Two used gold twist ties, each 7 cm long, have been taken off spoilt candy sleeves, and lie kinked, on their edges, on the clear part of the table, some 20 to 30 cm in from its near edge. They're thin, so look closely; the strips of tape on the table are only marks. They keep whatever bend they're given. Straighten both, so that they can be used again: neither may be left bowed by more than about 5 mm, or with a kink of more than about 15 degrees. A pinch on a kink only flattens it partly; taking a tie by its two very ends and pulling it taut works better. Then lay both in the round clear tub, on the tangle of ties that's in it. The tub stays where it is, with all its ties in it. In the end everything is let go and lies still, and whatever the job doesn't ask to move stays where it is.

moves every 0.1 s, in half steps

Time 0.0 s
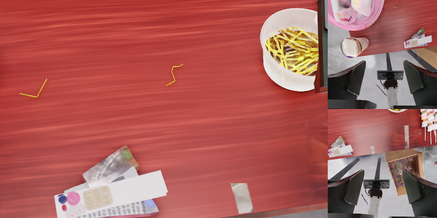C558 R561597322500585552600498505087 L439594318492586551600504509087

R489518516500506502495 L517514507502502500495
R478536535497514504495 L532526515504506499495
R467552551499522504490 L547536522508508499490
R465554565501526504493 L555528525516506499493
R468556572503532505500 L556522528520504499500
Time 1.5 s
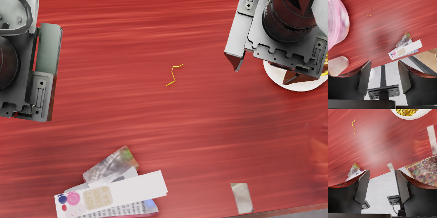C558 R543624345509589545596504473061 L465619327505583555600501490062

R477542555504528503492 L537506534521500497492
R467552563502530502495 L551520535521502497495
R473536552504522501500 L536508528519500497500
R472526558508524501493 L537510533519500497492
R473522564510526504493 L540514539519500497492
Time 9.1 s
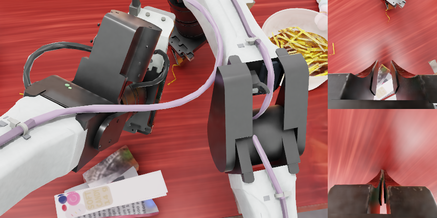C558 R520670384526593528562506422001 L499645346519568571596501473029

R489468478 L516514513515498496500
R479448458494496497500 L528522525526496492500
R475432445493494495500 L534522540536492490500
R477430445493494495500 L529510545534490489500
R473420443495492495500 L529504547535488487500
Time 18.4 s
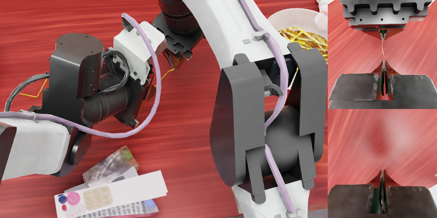C558 R516654370526593526573498432000 L505656362561535571577499436000

L499498496
hold
R502504498
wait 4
L498498500
L494498501
L492498501
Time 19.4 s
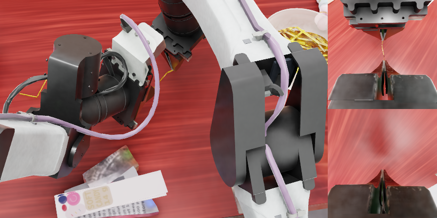C558 R516655369526593525573498432000 L504656362561535571576499436000

L492498501
L494498499
L496498497
R504500503
R504500503
R504500503
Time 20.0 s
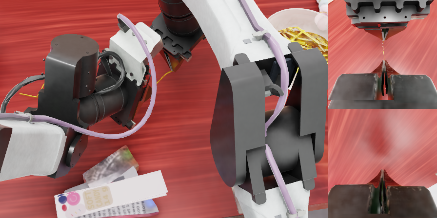C558 R516655369525594525573498432000 L504656362561535571576498436000

R504500503
R503500505
R503500505
R503500505
R503500507
R503500505
R503500505
R503500505
R503500505
R503500505 L498498498
R503500505
R503500505 L499500496
R505500507
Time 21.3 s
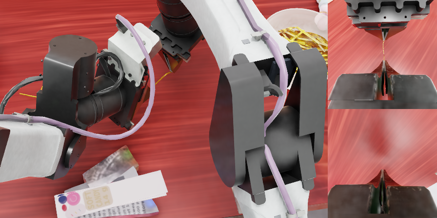C558 R516655368525594524574498432000 L503656361561535571576498436000

R505500507
R505500507
R505500507
R505500507
R505500507
R507500507
R507500507
R507500507
R507500507
R505500507
R507500507
R505500507
R505500507 L498500500
R505500507 L496500497
R505500507 L494500497
R505500507 L493500495
R505498507 L494500497
R507500509 L494500497
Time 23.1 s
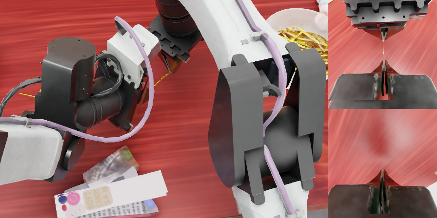C558 R515655368525594524574497433000 L503656361561535571576498436000

R507500509 L494500499
R507498509 L494500499
R507498509 L494500499
R507498509 L494500499
R507498509 L494500499
R507498509 L494500499
R507498509 L494500499
R507500509 L494500499
R507500509 L494500499
R507498509 L496500499
R507500509 L494500499
R506498511502488498500 L494502499
R504498511502474498500 L494500499
R504500513502462498500 L496502499
R502500512504458501500 L496502499
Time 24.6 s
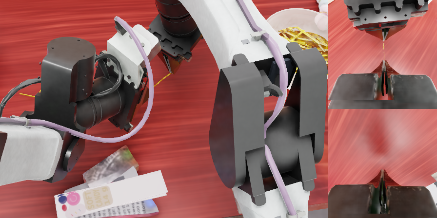C558 R516654368524594525579496439000 L503656361561535571576498436000

R502500512504466501500 L494502499
R502500512504474501500 L494502499
R504500513504500503500 L494502501
R506502511504520501500 L496504501
R509502510504534501500 L496504501
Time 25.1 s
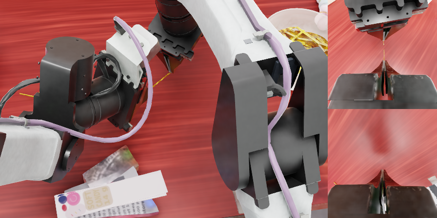C558 R515654368521594528583498445000 L503655361561534571576499435000

R511502508502540500500 L496504499
R512510504500532498500 L498512498
R512520502496522497500 L499520494491498503500
R512526500495512495500 L499526492489500502500
R510526502495508495500 L499524492489500502500
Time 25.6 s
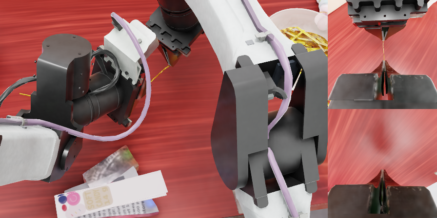C558 R515651369524593528575501434000 L503653362561531573576500436000

R510526502495506495500 L499524492489500502500
R510524502495504495500 L499522492491500503500
R510522504497504495500 L501520494491500503500
R509516508 L501516496494500501500
R509516508 L501516496
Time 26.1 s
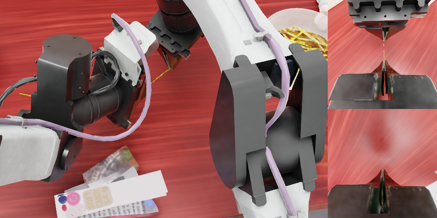C558 R515652368524594525574499433000 L502654361561533572576500436000

R509516508 L501516496
R509516508 L501514496
R509516508 L501514496
R509514508 L501514496
R509512510 L500512498
R509510510 L500512498
R509510510 L500512498
R509510510 L500512498
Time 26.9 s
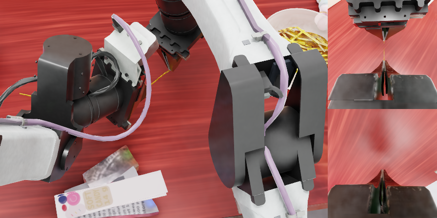C558 R515653368525594525574498433000 L502654361561534572576499436000

R509510510 L500512498
R509510510 L500512498
R509510510 L500512498
R509510510 L500512498
R509510510 L500512498
R509510510 L500512498
R509510510 L500510498498500502530
R509510510 L500510498498500502530
R502510502 L500508498498500502521
R475510480490494509500
R470504483488490512500 L496484497
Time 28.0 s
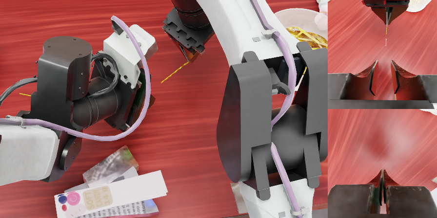C558 R523654374533590529570498428000 L502656360560536571577498436029

R479502492488490512500 L491470490
R494498499488490512500 L479468494497496504500
R512498490484490510500 L471464501493494505500
R533492483485494508500 L459470514484488512500
R551484486489498508500 L451478526477484516500
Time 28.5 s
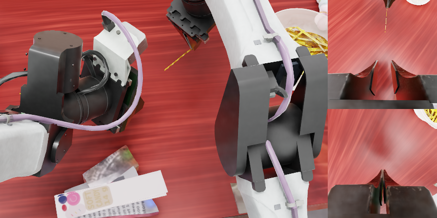C558 R525652379532589532570501428000 L497656358557545569579494439029

R561478488492500509500 L448478532474484520500
R562468492498500510500 L447484528474482520500
R558458495502498511500 L450496518474484520500
R557450499507498509500 L451510514472484522500
R555436509513496510500 L449518514470484521500
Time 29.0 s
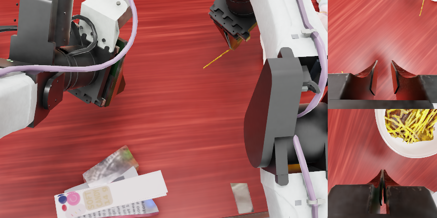C558 R541653381535589528565498424000 L489652363547558566584493446029

R555432511514496511500 L449522516470484521500
R559440512516496511500 L447522514468484523500
R560444516518498511500 L447518514468484523500
R558444518520496511500 L449516514470484521500
R557450522520496511500 L445518511470484521500
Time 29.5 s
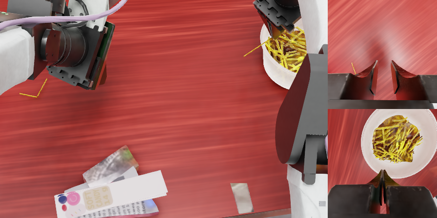C558 R560649385538586533559504419000 L480654367534575557590493457029

R555458521520496511500 L444520509468484523500
R549462520518494511500 L448518508468484523500
R547464520518494511500 L442518509464484524500
R543462521519492509500 L440518504462482524500
R523464518517492509500 L447518499468484521500
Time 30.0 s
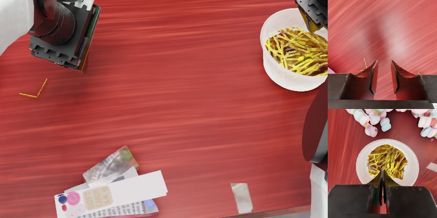C558 R574649389541584536554510417000 L473655371522585547594495465029

R510468516514490511500 L447522491466484523500
R495472515513488510500 L451520490466486521500
R492472513510488512500 L454516498468486521500
R488474510510488512500 L462514488473488516500
R484474510508488511500 L464514482475488516500
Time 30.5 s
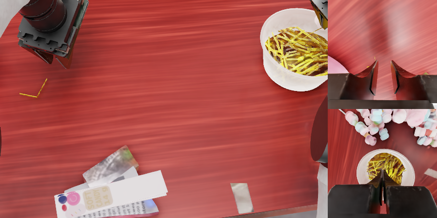C558 R580648391542582539553513416000 L465656374510593535596500472029

R480478509508488511500 L470512483475488514500
R476478508507486509500 L471512491478488513500
R476478508507486509500 L471514491480488513500
R477480506506486511500 L472512483480490511500
R477480506507488509500 L474512484480490511500
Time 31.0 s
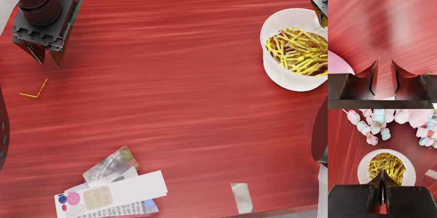C558 R579647391539582541555515418000 L462657375505596528597502475029

R481480503505492507500 L476510488480488511500
R488480500505496505500 L478510488484490512500
R492482499 L483512481484492510500
R496484497 L486512475487494508500
R498492500 L488508484491494507500
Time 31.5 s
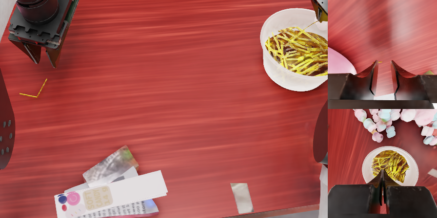C558 R577645392535582544557519420000 L460657375503597523597503477029

L490508488493494507500
R500508498 L490508488493494507500
R500508498 L491508490493494505500
R500506498 L495506495495496503500
R500504500 L496504499
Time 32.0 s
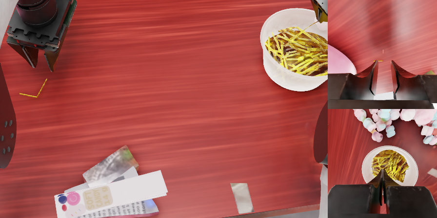C558 R577645391535583544557518420000 L459658373500598520598505479029

hold
hold
hold
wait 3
R504520501496500499500 L500506498498502500500
R504542503492500501500 L499512496
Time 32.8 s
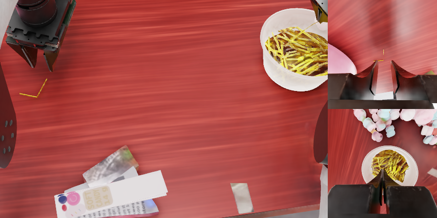C558 R577645391535583544557518420000 L459658373499598520598505480029

R504558503488500502500 L497520493494504501500
R504572503486500502500 L493526491491506503500
R502584498481500503500 L496534489491506503500
R501586492481500503500 L495532491491508503500
R501578492481500503500 L495526493494508501500
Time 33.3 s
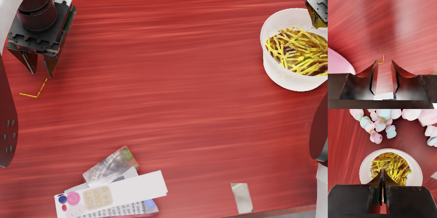C558 R578650393535584542557517419000 L458661373499599517598505480029

R500572490483500503500 L495530493494508501500
R500564490483500503514 L497528495494506501500
R500558486485500504507 L499526496494506501500
R500550486486500502511 L499524496496506501500
R500546486488500502505 L498516498498506502500
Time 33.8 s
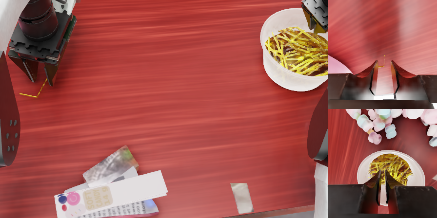C558 R578653393535584541557516419007 L458666372499599513598504479029

R500520486492500501508 L500510500498506502500
R500498486496500501500 L500514500498506502500
R500496486 L500514500498506500500
R500480488500500500500 L500512498498506500500
R500466488502500498500 L500508498498506500500
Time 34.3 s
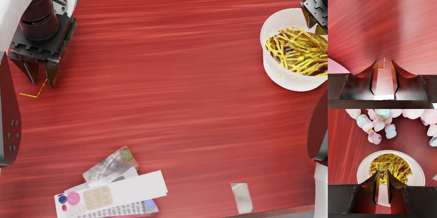C558 R578654393535585540557515419015 L458668372499599512598504479029

R500456488 L500508500498506500500
R502446490506500499500 L500510500498506500500
R502444490506500499500 L500508498498506500500
R502444490509500497500 L501504496498506500500
R502446490506500499500 L501506496498506500500
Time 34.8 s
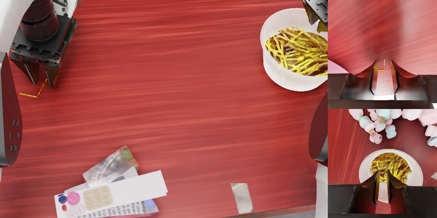C558 R578650393535584542557517419015 L458669373499599512598504479029

R502450490506500499500 L501508496498506500500
R501456492506500499500 L501508496498506500500
R501454492506500499500 L501510496498506500500
R501454492506500499500 L501510496498506500500
R501460492 L501510496498506500500
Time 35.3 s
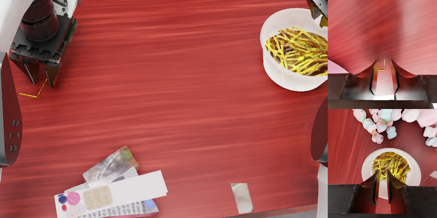C558 R578647393535583544557518420015 L458669373499599512598504479029

R501466492 L501510496498506502500
R501468492 L501512496498506500500
R501472492 L501510496498506500500
R501480494 L501510496498506500500
R501492496 L501510496
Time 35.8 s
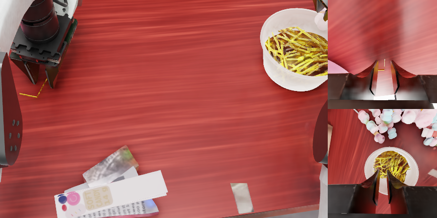C558 R578643393536581546557520420015 L458669372499599512597504478029

R503502496 L501510496
R502504498 L500510498
L500510498
L501510496
L500510498
L500510498
L500510498
L500510498
L501510496
L500510498
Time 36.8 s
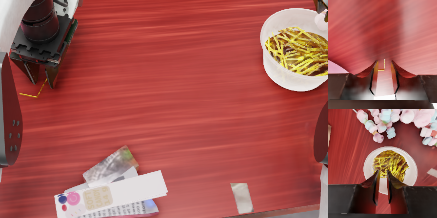C558 R578643392536582545557519420015 L458669372499599512597504477029

L500506498498502500483
L500502498498502500483
L503502496498500500477
L500502498498500500486
hold
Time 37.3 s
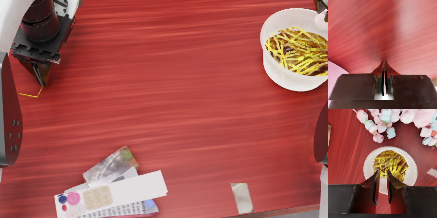C558 R578643392536582545557519420015 L458669372499599512597503476000

hold
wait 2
R487504494502496498505 L510484491
R474504486503492494505 L521466485
R452504474508486491505 L525464482498486502500
R439486478518482489500 L525460482498472502500
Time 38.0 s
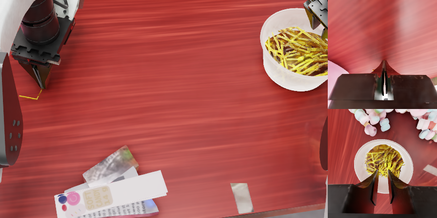C558 R577647386535584542558515420020 L458668371499599510597503477000

R422478483525478486500 L531458485502458500500
R419476489527476482500 L535456487504448501500
R447478503525484486500 L528456490506458501500
R454486498523484484500 L530452491508454501500
R451492490521484483500 L535448487508450499500
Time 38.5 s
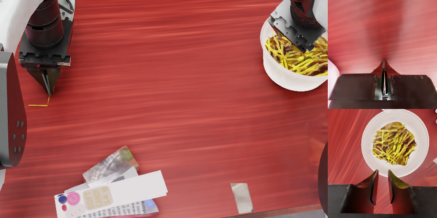C558 R561647378531578554571519432021 L461669367495600505600505501000

R462496486517488485500 L534450493510458500500
R449488488519486485500 L535446498514454500500
R443488489521484483500 L536444500516450501500
R458492487517490485500 L532444505516458501500
R450494484519488485500 L536442506518454501500
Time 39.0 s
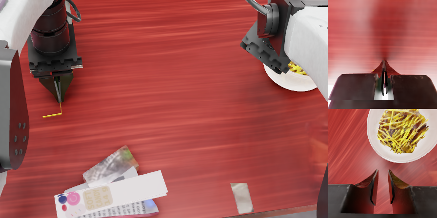C558 R551649372528573562580518442021 L466668363492600501597507525000

R448494481521486485500 L536440506518450501500
R460496483516490487500 L530440505518458501500
R450494484518486487500 L531438507518454499500
R446494483521486485500 L534438506518450501500
R459498481516490487500 L529440507518458501500
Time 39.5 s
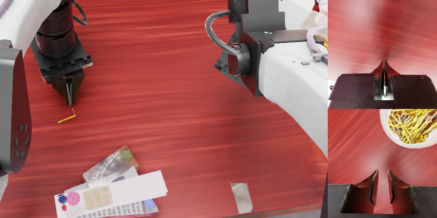C558 R541651365525568569587516453021 L471667361490600499588509548000

R450496482518488487500 L532440505518454501500
R448496481521488485500 L534440502518450501500
R462496482516492487500 L528440505518458501500
R451496480518488487500 L530438505518454501500
R449496477520488487500 L532438503518450501500
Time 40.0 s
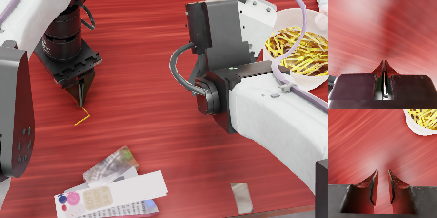C558 R532653361521563575592513463021 L475666359489599497576510565000

R463498480518492489500 L528442503516458501500
R451498478518490489500 L530442501516454501500
R449496477520488489500 L533442497516450501500
R463496480518492491500 L527442496514458500500
R451498476518490489500 L529440497516454501500
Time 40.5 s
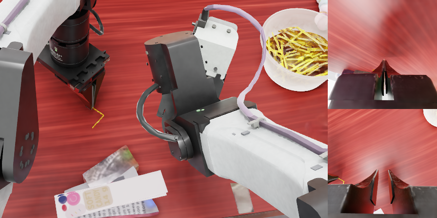C558 R521656353514558580597509476021 L480665357488599495556511582000

R447498475520490489500 L529440497516450503500
R461496479518492491500 L525442496514458502500
R454498474518490491500 L527442494514454502500
R455496476520492491500 L526442490512452502500
R465496480518494491500 L520444487512458502500
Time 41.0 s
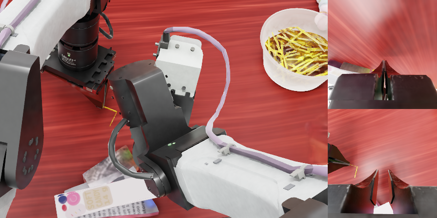C558 R511659347508552585599505487021 L485663356488599494534510593000

R463496480517492493500 L520442487510462502500
R472496485515496492500 L518444487510464502500
R474500484515496492500 L516446488510466502500
R480500487511498494500 L512446488510474502500
R487504490511500494500 L510446487508480501500
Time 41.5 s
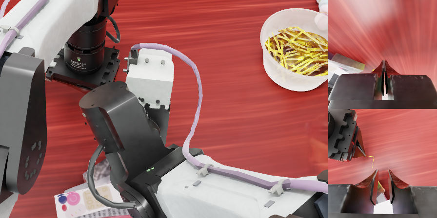C558 R504658344503547588600503495021 L488663356488599493518509598000

R491506490509502493500 L508446489508482501500
R490510488507500493500 L508446487508484501500
R490512488507500493500 L508446487508486501500
R496514489505502495500 L508446487508488501500
R496518489505502493500 L506448489508492501500
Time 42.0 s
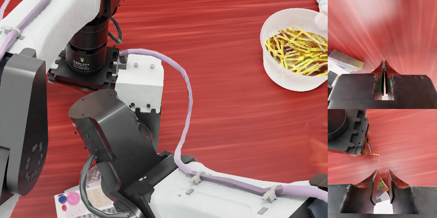C558 R501657343501545590600502497021 L489662356488599492512509599000

R494518489505502493500 L504448488508494501500
R494520489503502492500 L504448488508494501500
R500522490503502492500 L504448488508494501500
R505524493501504494500 L504452490508496499500
R507522495501504494500 L503466494506498499500
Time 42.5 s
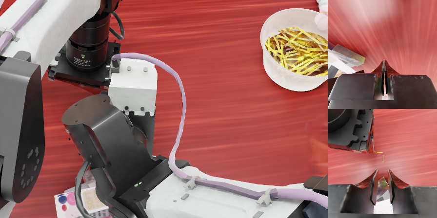C558 R499657342500543590600501499021 L490657354488599495510506599000

R507522495501504494500 L498484498
R507522495501504494500
R507522495501504494500 L500506500
R505520495501504494500 L500506502
R503510496 L500506502
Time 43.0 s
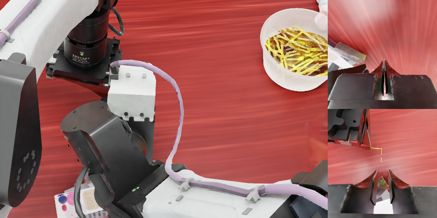C558 R500660341502543590600499498021 L490655354488599496510505599000

L500506502
L500506502
L500506502
L500506502
L500506500
L500506502
R496500512 L500506500
R494498521498502500500 L500506500
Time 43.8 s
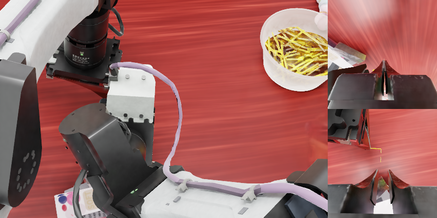C558 R500660341504543590600498497021 L490655354488599496510505599000

R494496525 L500506500
R489486533 L500506502
R489480533 L500506502
R492484533 L500504502
R495486528 L500504502
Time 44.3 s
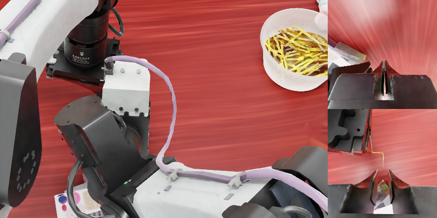C558 R499661344505542590600498496021 L490655354488599496510505599000

R495488528 L500504502
R495488530 L502504502
R493488529 L502504502
R492488525 L502504502
R489488518
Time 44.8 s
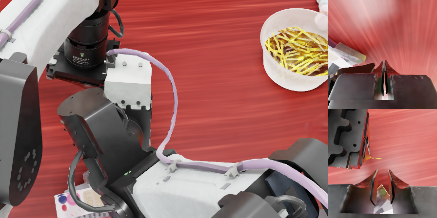C558 R500661347506542590600496495021 L490656354488599495510506599000

R487488516
R488488514
R488488514
R489488514
R492492511
R497500504
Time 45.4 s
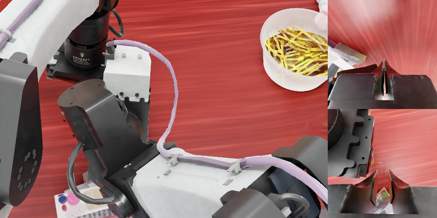C558 R499659349504541591600499496021 L490656354488599495510506599000

R498504498
R500504498
hold
hold
hold
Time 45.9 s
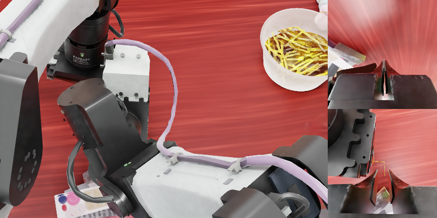C558 R498659349504543590600498497021 L490656354488599495510506599000

hold
hold
R502500500502502500478
R502500500502502500478
R502500500502502500490
